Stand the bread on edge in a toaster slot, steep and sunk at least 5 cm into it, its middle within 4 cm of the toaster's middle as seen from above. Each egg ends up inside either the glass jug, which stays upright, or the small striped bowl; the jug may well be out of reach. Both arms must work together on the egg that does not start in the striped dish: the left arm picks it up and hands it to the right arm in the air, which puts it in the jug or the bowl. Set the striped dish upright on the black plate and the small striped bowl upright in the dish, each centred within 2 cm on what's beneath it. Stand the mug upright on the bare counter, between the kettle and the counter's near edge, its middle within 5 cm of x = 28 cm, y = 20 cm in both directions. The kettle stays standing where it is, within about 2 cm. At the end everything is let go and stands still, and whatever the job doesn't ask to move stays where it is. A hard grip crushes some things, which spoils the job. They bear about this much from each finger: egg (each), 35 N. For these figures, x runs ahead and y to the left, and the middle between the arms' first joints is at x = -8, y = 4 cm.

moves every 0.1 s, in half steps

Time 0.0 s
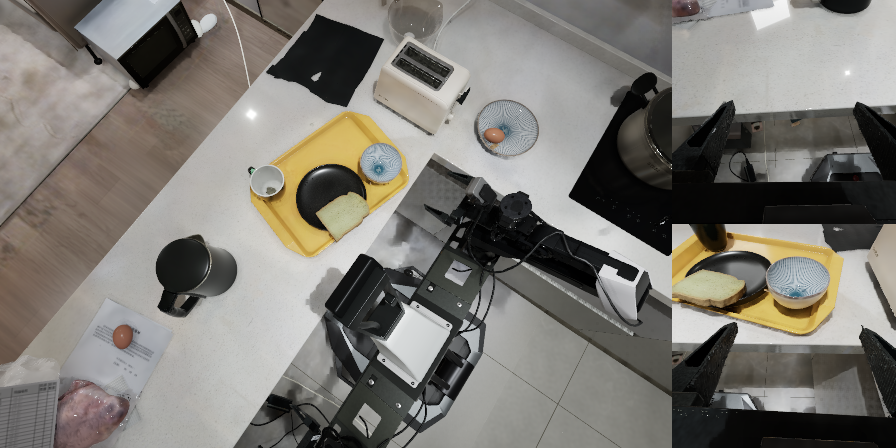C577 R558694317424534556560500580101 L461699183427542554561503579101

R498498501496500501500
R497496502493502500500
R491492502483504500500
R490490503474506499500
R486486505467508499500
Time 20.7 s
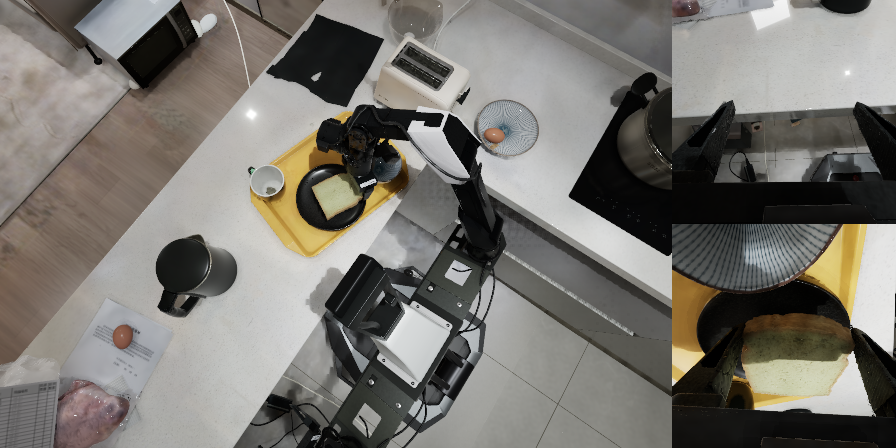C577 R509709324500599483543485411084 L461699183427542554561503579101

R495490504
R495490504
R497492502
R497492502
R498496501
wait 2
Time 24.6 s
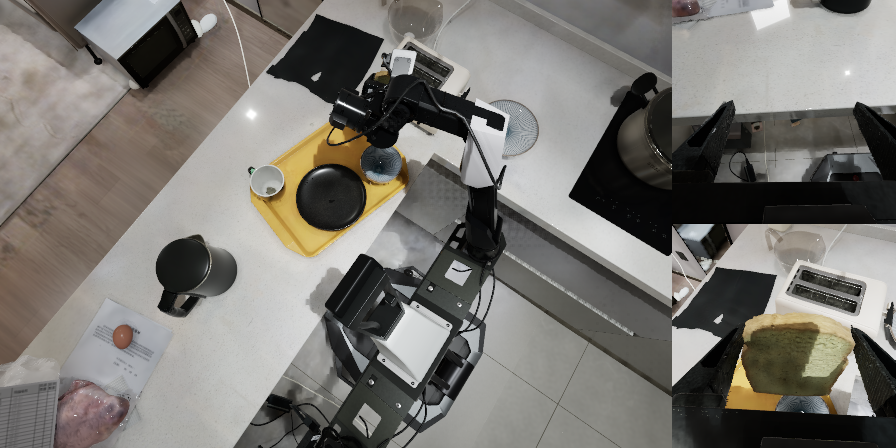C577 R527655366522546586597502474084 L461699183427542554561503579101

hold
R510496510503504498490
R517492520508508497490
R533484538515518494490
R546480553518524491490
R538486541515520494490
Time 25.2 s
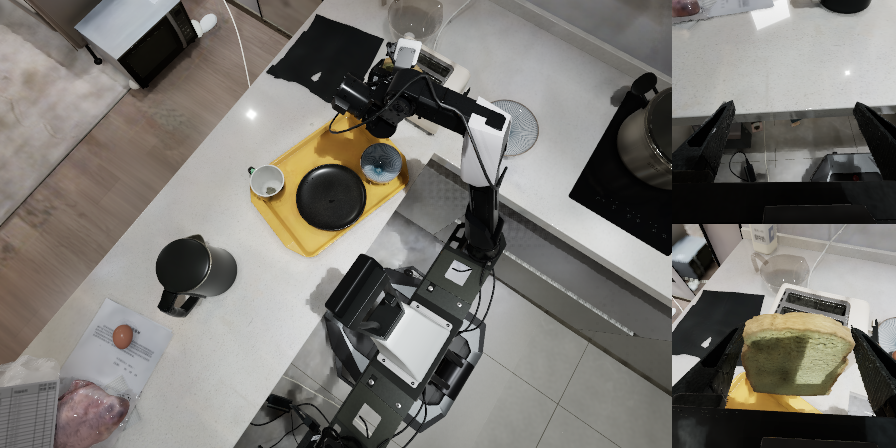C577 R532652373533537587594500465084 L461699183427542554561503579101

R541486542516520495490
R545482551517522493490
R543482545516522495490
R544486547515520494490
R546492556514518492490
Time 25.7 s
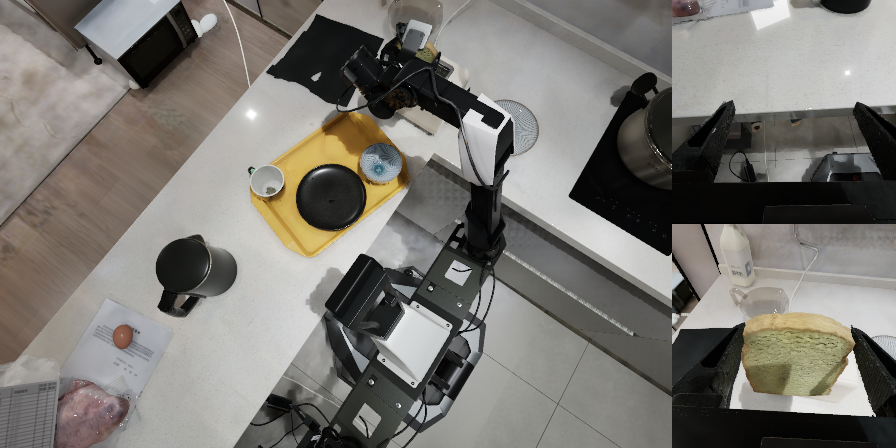C577 R541649385547523585587500451084 L461699183427542554561503579101

R549498556512516496490
R546502553510512497490
R537512540509510498490
R530522530507508500490
R516538515
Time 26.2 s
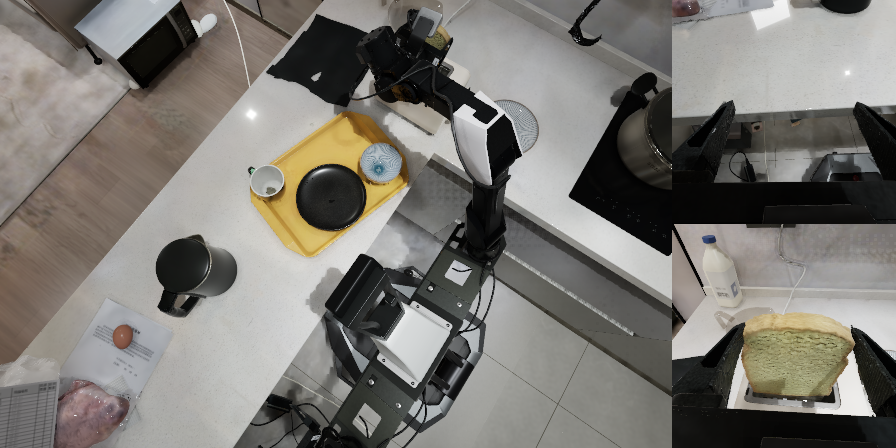C577 R549652395554516582583502445084 L461699183427542554561503579101

R510548507
R506554501
R503558500
R502560499
R500558500
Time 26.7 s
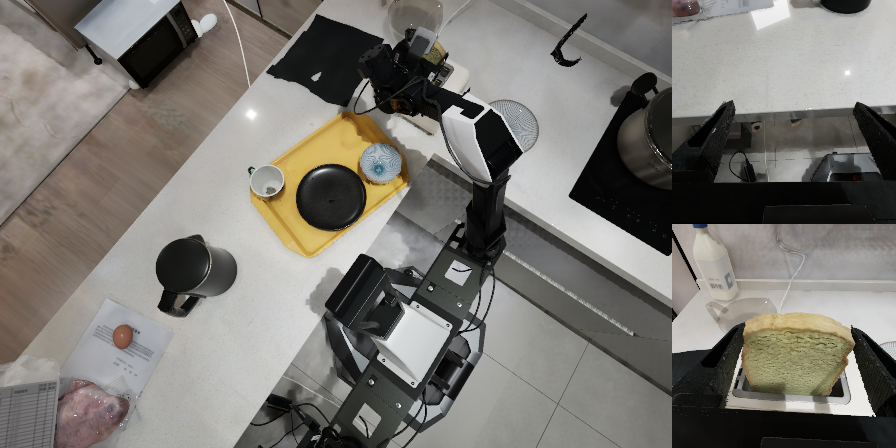C577 R550664395555516582583503444084 L461699183427542554561503579101

R498546501
R498540501
R498534501
R500532500
R500526500
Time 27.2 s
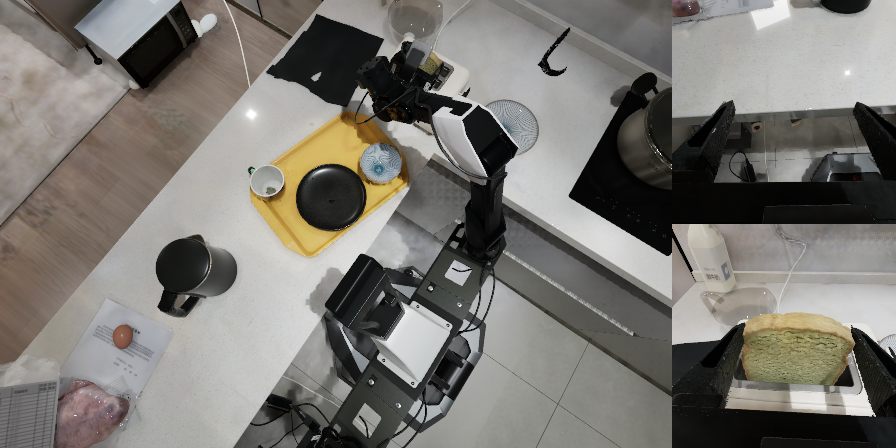C577 R550671395555516582583502444084 L461699183427542554561503579101

R498522501
R498516501
R497516500
R499518498
R500520500
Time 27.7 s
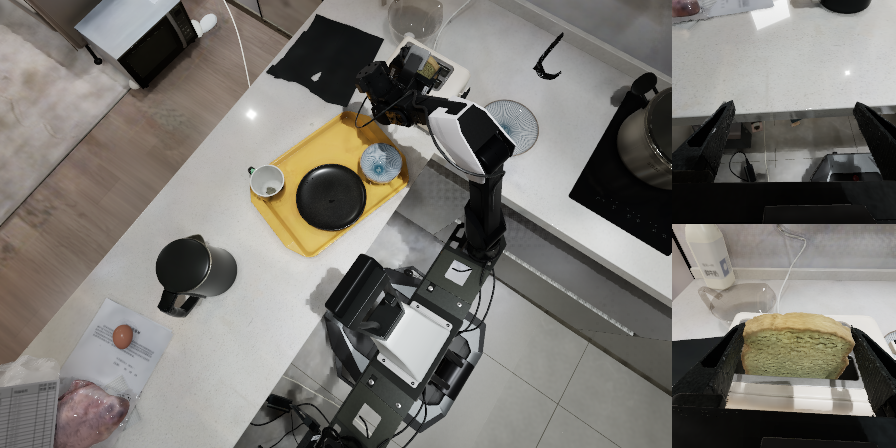C577 R550675395555516582583502444084 L461699183427542554561503579101

R498514501
R498508501
R498504501
hold
hold
R498502501500500500518
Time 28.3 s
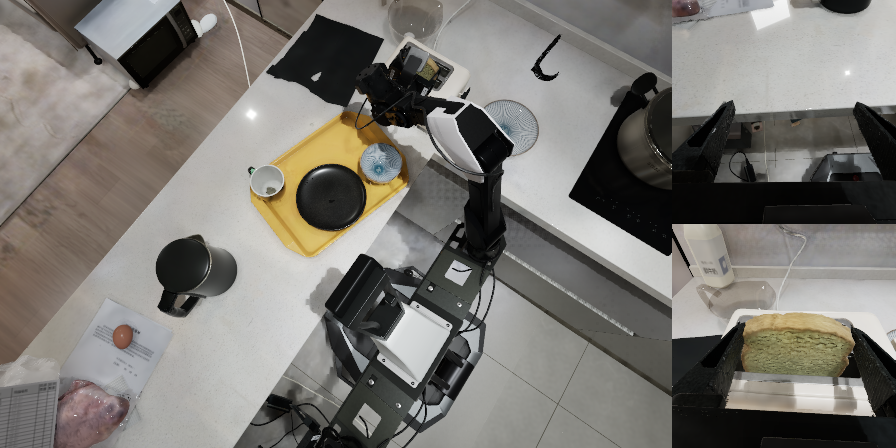C577 R550676395555516582583502444085 L461699183427542554561503579101

R500502500500500500518
R500502500500500500515
hold
hold
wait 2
R500488500
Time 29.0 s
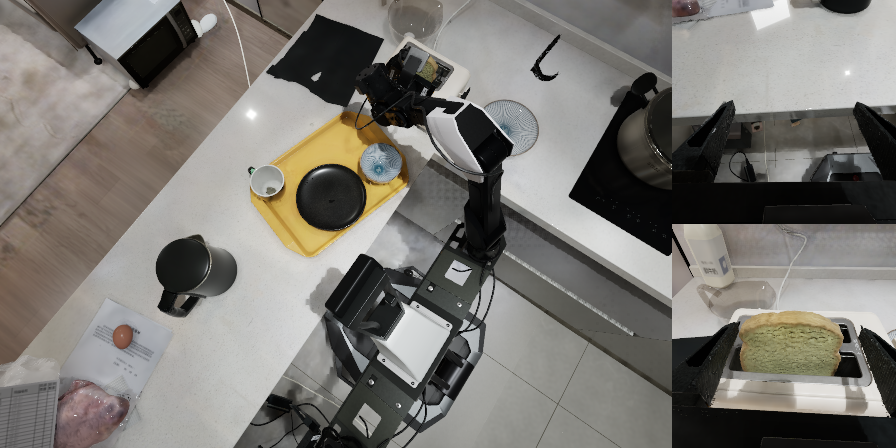C577 R550676396555516582583502444100 L461699183427542554561503579101

R500476500
R503452498497500500500
R508436494494500499500
R519436486486500495500
R533444481477500489500
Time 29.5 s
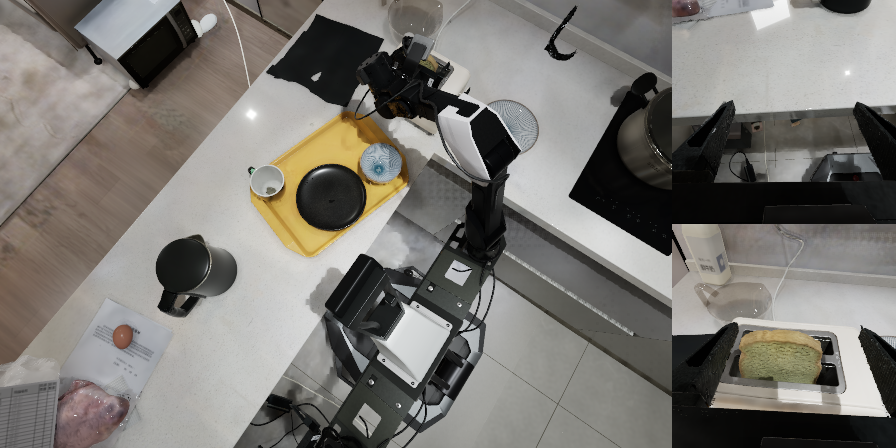C577 R552668394555521581583493445100 L461699183427542554561503579101

R539454476469500485500
R543456474468500487500
R543458474467500485500
R544460472467500485500
R544462472467500485500
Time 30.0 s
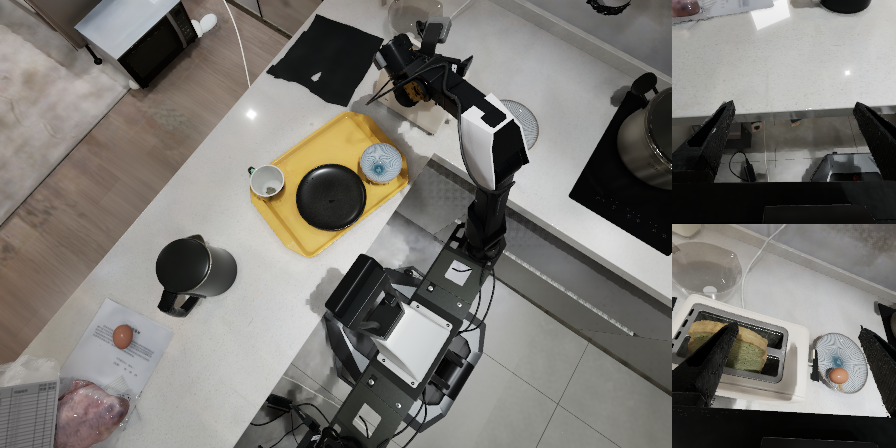C577 R560661388558536573581468452100 L461699183427542554561503579101

R544460472468502484500
R541462472469502485500
R540464473468500487500
R533474481474500489500
R526480488484502492500
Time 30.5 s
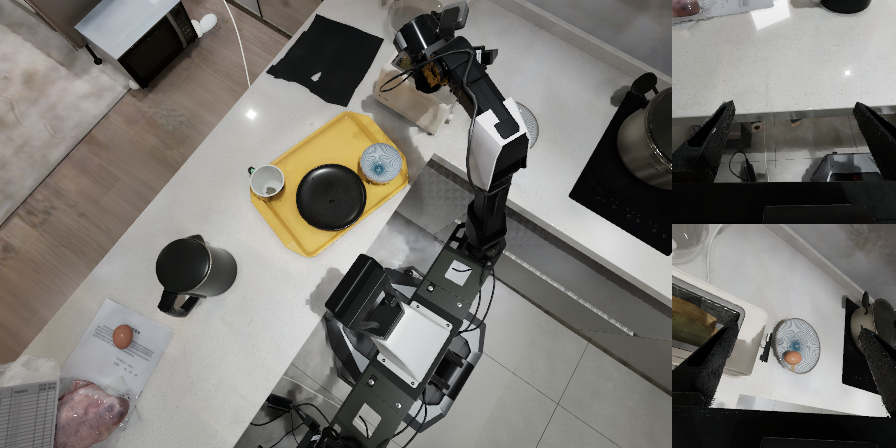C577 R569652381562548562576445466100 L461699183427542554561503579101

R514492495492502496500
R506496498
hold
hold
hold
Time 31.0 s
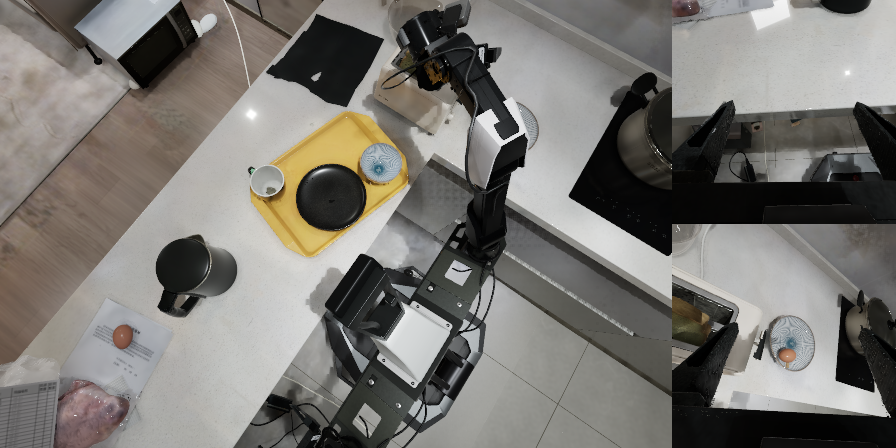C577 R570652380563548560575444466100 L461699183427542554561503579101

hold
R509506498499496498460
R516512498498492497460
R534522489495486494460
R548524484494480492460
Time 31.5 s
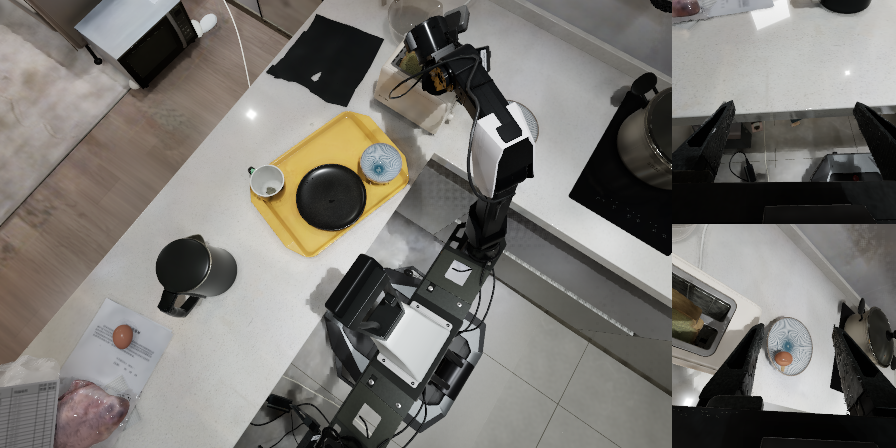C577 R574657381560550563575439477048 L461699183427542554561503579101

R559530476493478490471
R564530472494476489486
R548520474498484491500
R549520472498484491500
R548530477494474489500
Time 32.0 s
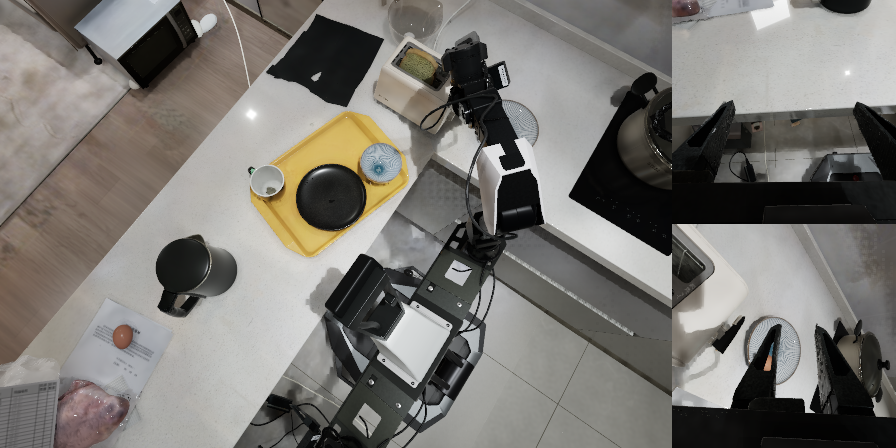C577 R584664379551550570573432496027 L461699183427542554561503579101

R547526476497484492500
R547526473496486491500
R547532476493476488500
R544528475496484491500
R546530471496486491500
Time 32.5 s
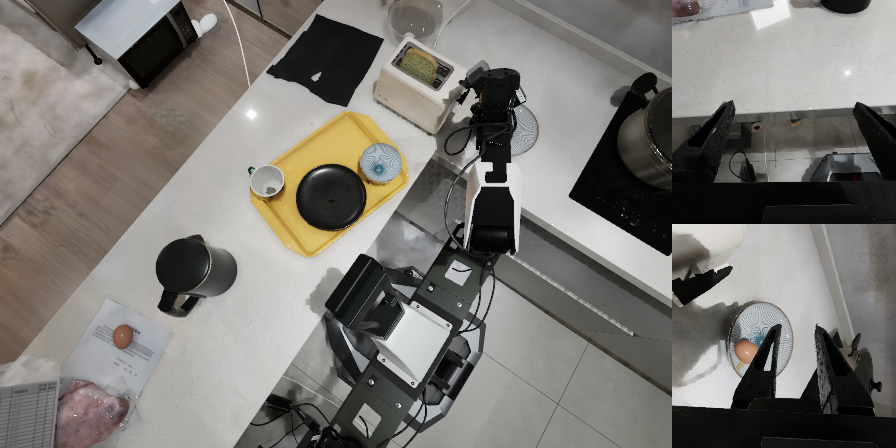C577 R595674373539552576565426517027 L461699183427542554561503579101

R545534474493476488500
R541530475493486490500
R543532471493488490500
R541538472492476489500
R541534472494488492500
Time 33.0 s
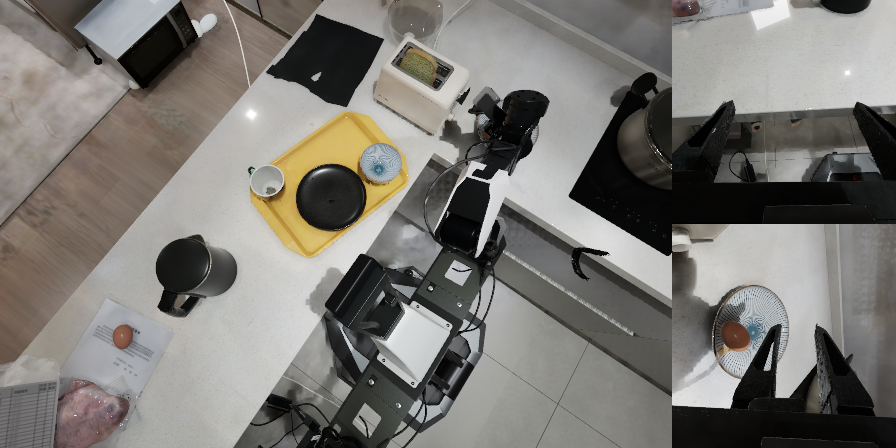C577 R603682367528554579553422534027 L461699183427542554561503579101

R543536471491488492500
R540542470490474487500
R539536471492488493500
R539542469491490494500
R537544465489476488500
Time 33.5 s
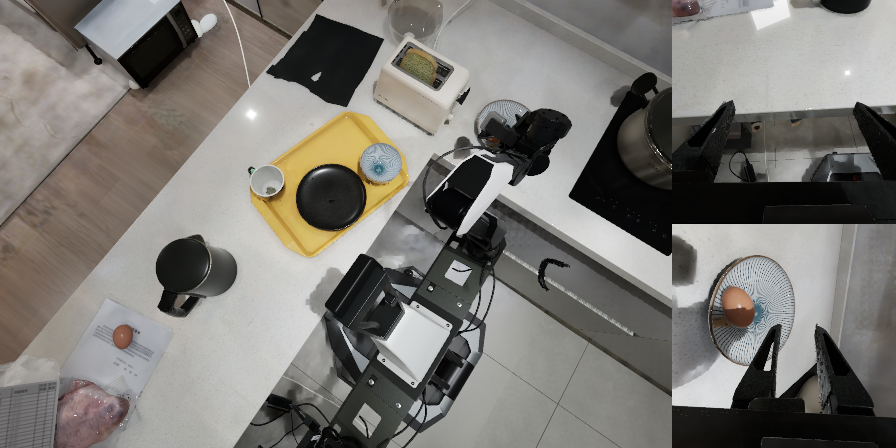C577 R610690361517557580535420549027 L461699183427542554561503579101

R535538469491488494500
R536542468490490497500
R533548463487476490500
R529540469490490497500
R526538471491492502500
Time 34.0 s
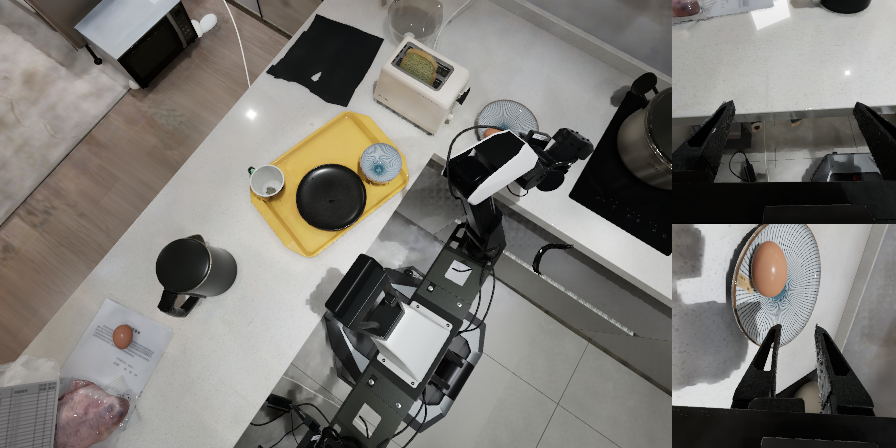C577 R617699354510562578518422560027 L461699183427542554561503579101

R520536473491482494500
R525538469489488498500
R516526481494494502500
R514520485496496501500
R511520484495492496500
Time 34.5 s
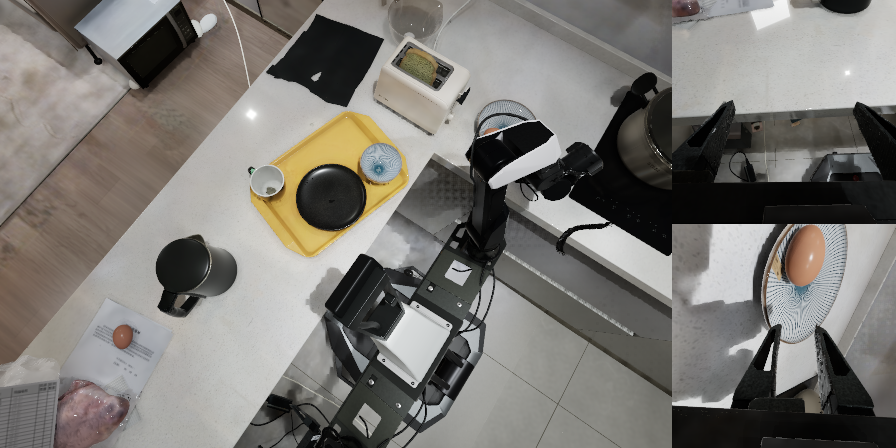C577 R620705349504566575507425566027 L461699183427542554561503579101

R509518486494492499500
R509514488497494500500
R509512488497496500500
R506510491
R506510491497496500500
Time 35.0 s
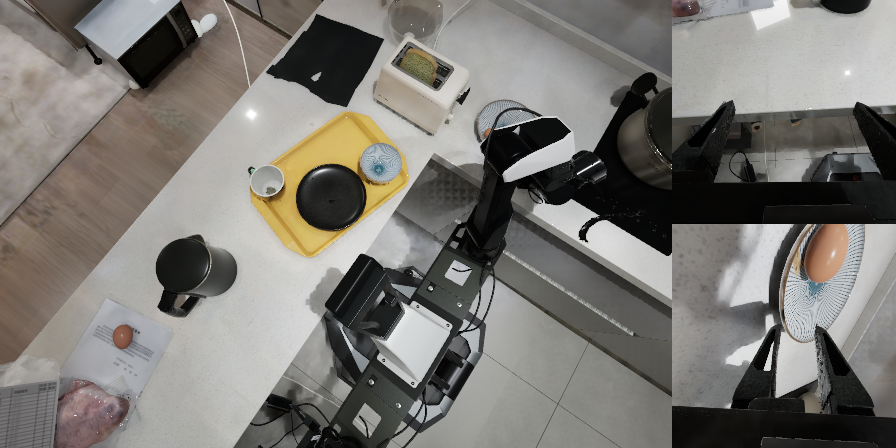C577 R622708346501568573502427568027 L461699183427542554561503579101

R506510491498492497500
R507510492
R505506496
hold
hold
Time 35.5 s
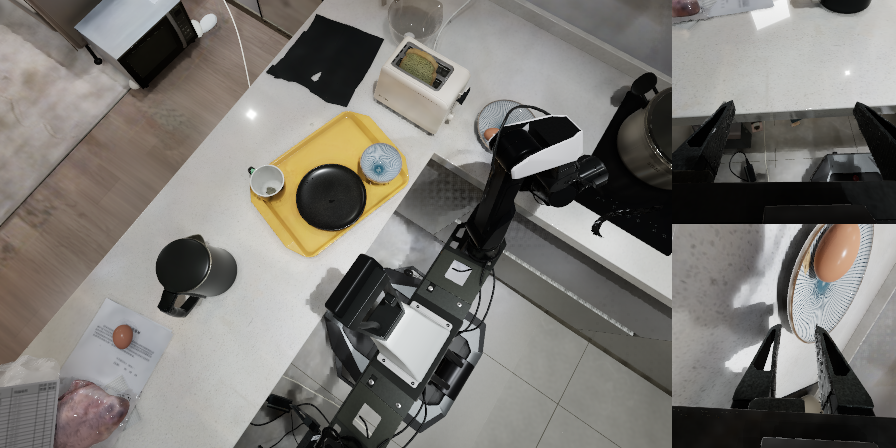C577 R622710345500569572500428569027 L461699183427542554561503579101

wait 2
R502508506500496500500
R504514512500494500500
R504530522498488501500
R503542530498486501500
R499546533498490504500
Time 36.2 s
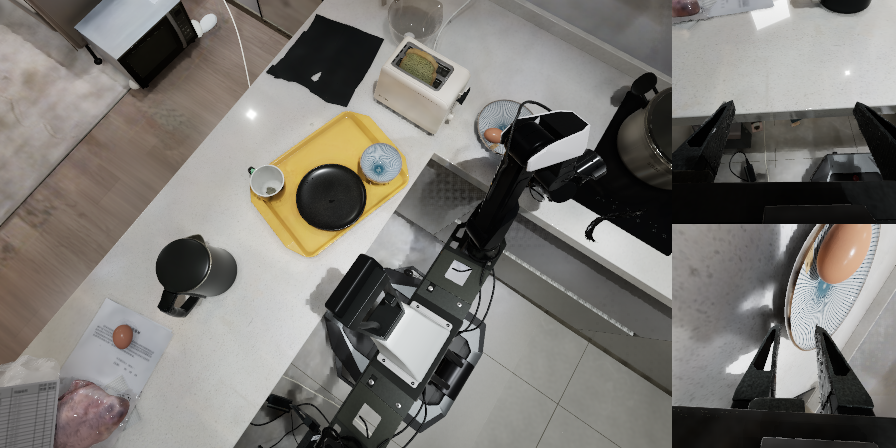C577 R625714350496568573494427568027 L461699183427542554561503579101

R496544528496494505500
R493538520497496502500
R493530515
R493522510
R495516506
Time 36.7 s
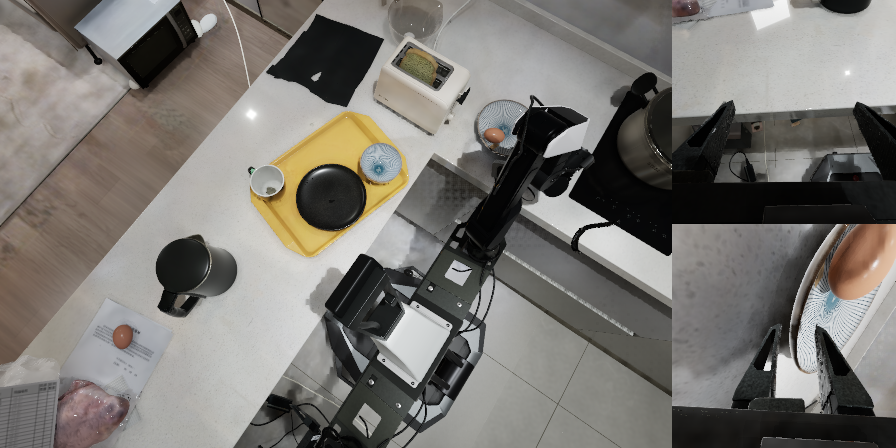C577 R624720355494568573493427568027 L461699183427542554561503579101

R497510502498500501474
R497506500498500501474
R497504500498500501487
R498500501498498501494
R498500501498498501494
